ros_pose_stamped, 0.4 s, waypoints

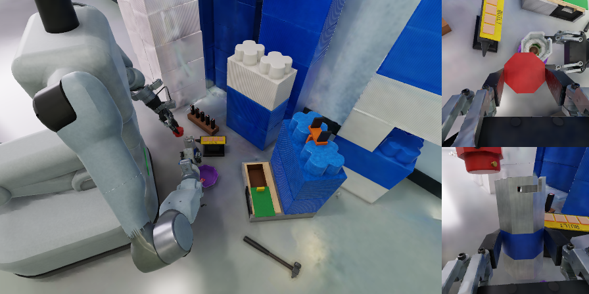R 252 33 160, 24 91 -33, 97 -22 11, 52. L 215 104 244, 43 -41 -81, -23 -91 34, 51. Camera 160 -642 1022, 21 58 -79, 94 -35 0
right_pose: {position: {x: 0.2525, y: 0.0333, z: 0.1604}, orientation: {x: -0.616, y: -0.533, z: -0.480, w: 0.326}}
right_gripper: {position: 0.0520}
left_pose: {position: {x: 0.2145, y: 0.1042, z: 0.2443}, orientation: {x: 0.948, y: -0.072, z: 0.242, w: 0.195}}
left_gripper: {position: 0.0508}

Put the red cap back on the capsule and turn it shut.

right_pose: {position: {x: 0.2525, y: 0.0335, z: 0.1607}, orientation: {x: -0.616, y: -0.533, z: -0.481, w: 0.325}}
right_gripper: {position: 0.0116}
left_pose: {position: {x: 0.2202, y: 0.0867, z: 0.2509}, orientation: {x: 0.946, y: -0.074, z: 0.244, w: 0.199}}
left_gripper: {position: 0.0085}
